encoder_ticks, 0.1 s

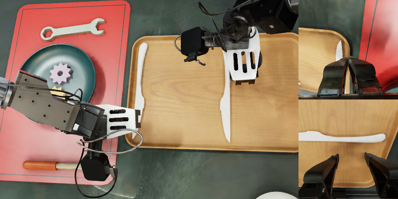R joints -22 -2 46 0 44 -26, 103 -223 32, -1 2 -100, 100 7 -1, 59. L joints -10 24 15 21 45 66, -17 21 17, 20 -21 -96, 1 98 -22, 5. Camera -251 -205 841, 32 20 -93, 7 -98 -19
1800,2027,2567,2048,2554,1750,59,1931,2320,2214,2286,2555,2802,5

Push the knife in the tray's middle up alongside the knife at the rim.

1805,2036,2579,2040,2520,1820,61,1931,2320,2214,2286,2555,2802,0
